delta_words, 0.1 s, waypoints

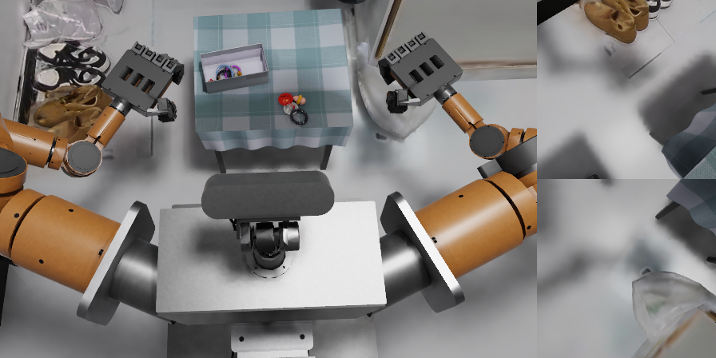R 323 1155 681, -8 99 8, -5 7 -100, 34, tips -96 -77 145, -93 -111 149, -68 -127 147, -37 -90 43, -19 -109 36. L -275 1156 659, 7 99 9, -12 -8 99, 61, tips -94 73 150, -112 136 154, -86 153 152, -37 90 42, -19 109 34. Camera 1279, -1 94 34, 100 1 0

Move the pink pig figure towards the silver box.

R left 30 down 3 tipaway 0 close 1t500500500i500500500m500500500r500500500l500500499 L right 0 tipaway 0 close 1t500500500i500500500m500500500r500500500l500500501
